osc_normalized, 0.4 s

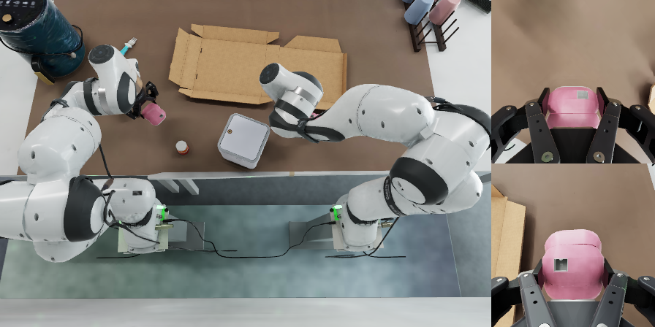R 303 -226 66, -6 -51 -86, -99 11 1, 65. L 352 370 83, 1 -5 -100, 76 -65 4, 64. Camera -156 16 1131, 27 0 -96, -1 -100 0

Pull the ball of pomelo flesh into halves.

[-0.002, -0.003, 0.000, 0.000, 0.000, 0.000, 0.43, 0.003, -0.001, -0.089, 0.004, 0.000, -0.003, 0.46]
